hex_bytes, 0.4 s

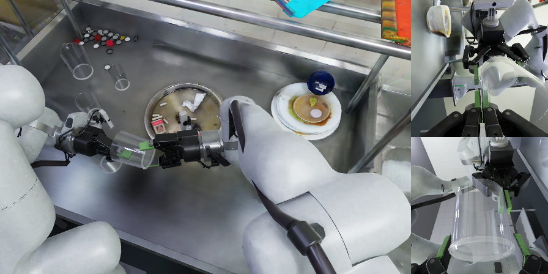R -178 730 412, -99 0 -15, 0 100 -1, 88. L -234 771 436, 94 -6 -33, -5 -100 3, 4. Camera 974, 0 84 54, 100 0 0

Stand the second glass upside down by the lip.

8008008008008008000BB7FF809802800800800FFF
